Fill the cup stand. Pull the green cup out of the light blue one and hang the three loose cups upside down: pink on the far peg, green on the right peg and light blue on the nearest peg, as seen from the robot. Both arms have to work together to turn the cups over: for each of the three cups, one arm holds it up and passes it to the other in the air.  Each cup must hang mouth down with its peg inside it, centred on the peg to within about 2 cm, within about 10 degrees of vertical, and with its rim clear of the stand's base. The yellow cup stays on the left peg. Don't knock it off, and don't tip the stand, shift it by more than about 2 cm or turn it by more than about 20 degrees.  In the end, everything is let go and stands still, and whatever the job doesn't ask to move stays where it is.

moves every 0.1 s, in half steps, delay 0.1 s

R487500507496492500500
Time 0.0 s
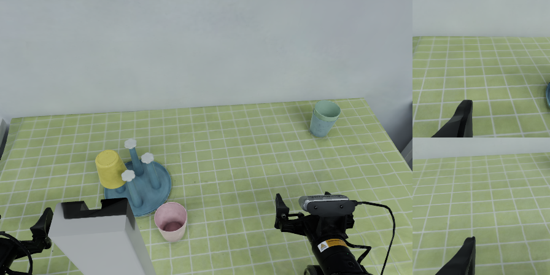C549 R548646333491537592600501509101 L409637322496528596600494506101

R473500514492484499500
R450498524488472497500
R435492531486466495500
R423486532487462493500
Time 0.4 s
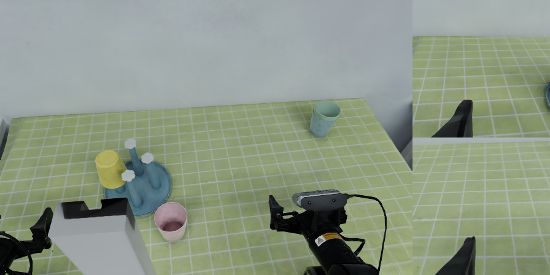C549 R543648334482545588598502519101 L409637322496528596600494506101

R417482529489462493500
R412484523489462493500
R410488517487464491500
R409490511489464489500
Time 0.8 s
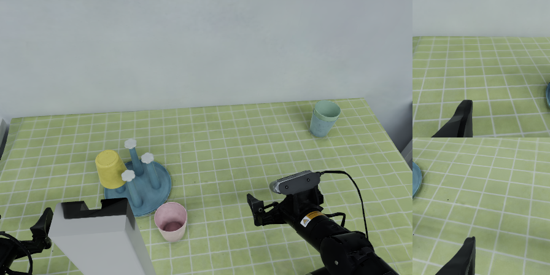C549 R531648337464554576591502542101 L409637322496528596600494506101

R409490507489464489500
R410490499491464489500
R410490495491464487500
R411494487491464487500
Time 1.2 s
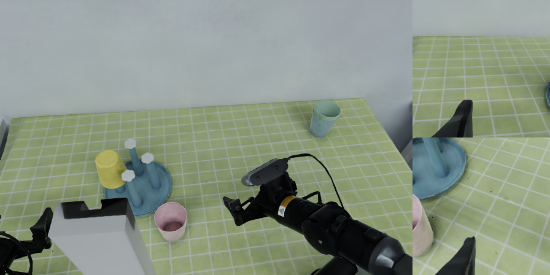C549 R517647336452562562580502560101 L409637322496528596600494506101

R413498481489466485500
R416500473489466485500
R418500469489466485500
R424500466491466485500
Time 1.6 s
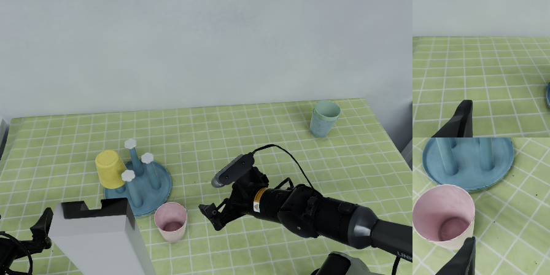C549 R504646332446569548567501574101 L409637322496528596600494506101

R433502464491470485500
R444502469493476487500
R456500472495482490500
R464500477495484492500
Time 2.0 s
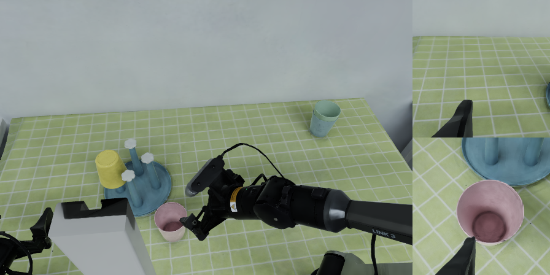C549 R494647327444575535554500584101 L409637322496528596600494506101

R470502479497486492500
R475502484496488494500
R479500486498490494500
R481500488498492496500
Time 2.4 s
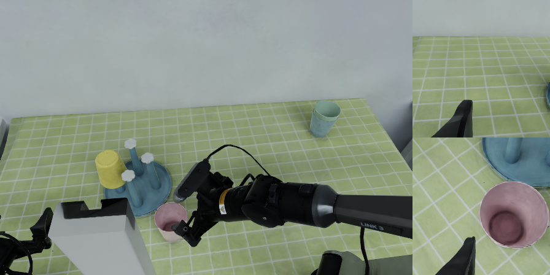C549 R490647323445578530548500588101 L409637322496528596600494506101

R481500488498492496500
R483500489498492496500
R483500489498492496500
R487500493498494496500
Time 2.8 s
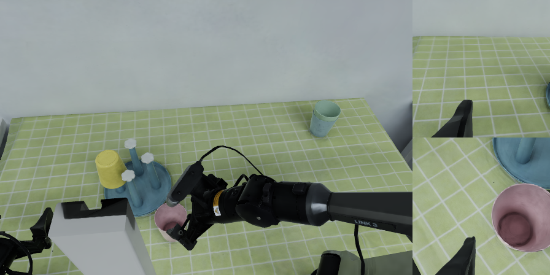C549 R487647322445579527544500590101 L409637322496528596600494506101

R492500495
R494498498
R496498498
R496498500
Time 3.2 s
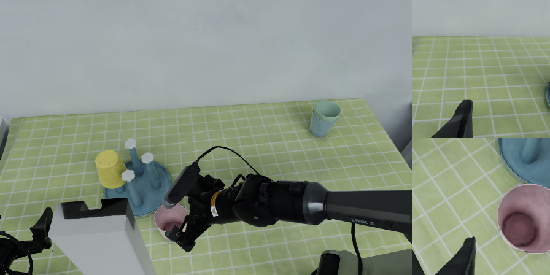C549 R487647321445579526543500590101 L409637322496528596600494506101

hold
hold
hold
hold
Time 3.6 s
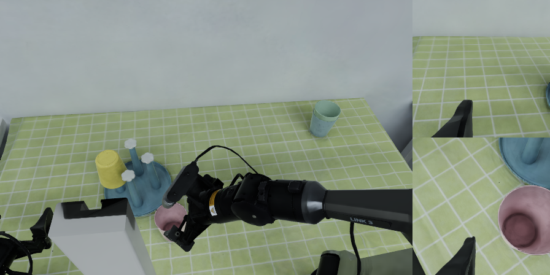C549 R486647321445580526543500590101 L409637322496528596600494506101

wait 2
R492516505
R483532511
R474546518
R470548520502502504500
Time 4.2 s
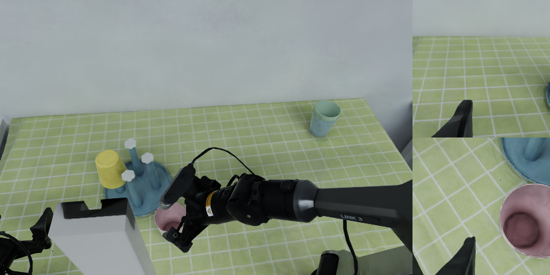C549 R485650321447581525542500591101 L409637322496528596600494506101

R475546516
R483540517
R487532513
R491526511
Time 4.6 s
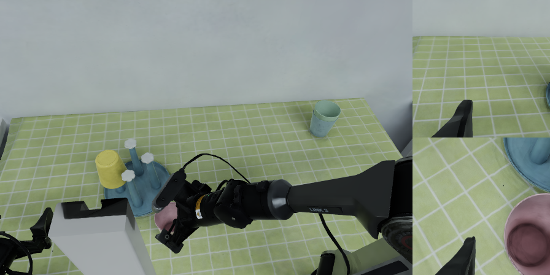C549 R480657324446580525542500591101 L409637322496528596600494506101

R493522511502504502500
R495520510
R497518510
R497518510
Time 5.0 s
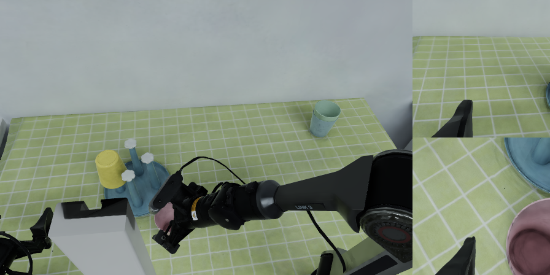C549 R478661325446580525543500590101 L409637322496528596600494506101

R497518510
R497512508
R502506506
R502502506
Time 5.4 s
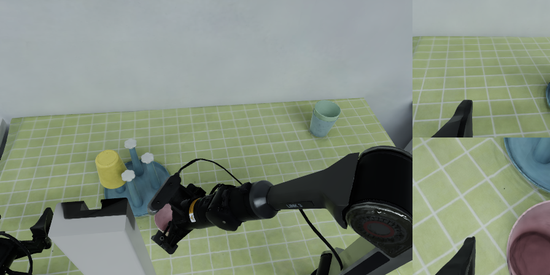C549 R477663325446580525543500590101 L409637322496528596600494506101

R502502504
R504502504
R504500504
R504500504
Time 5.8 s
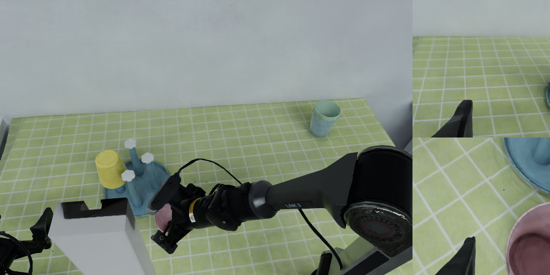C549 R477663326446580526543500590101 L409637322496528596600494506101

R504502502
hold
hold
hold
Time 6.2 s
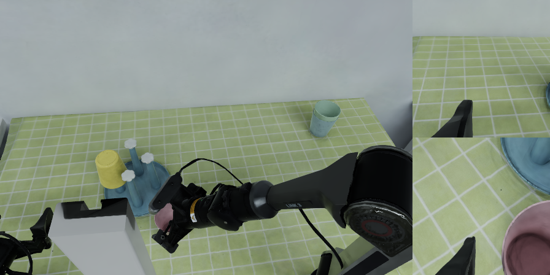C549 R477664326446580526543500590101 L409637322496528596600494506101

hold
R500500500500500500461
R500500500500500500461
R500500500500500500475
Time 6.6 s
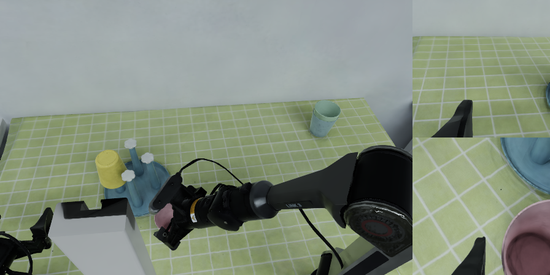C549 R478664326446580526543500590081 L409637322496528596600494506101

R500500498500500500488
R500500500500500500488
R500500500500500500488
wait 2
L506496504500502494500
L513490507501504486500
R500474500 L523484514504508476500
R500450500 L533476519505510466500
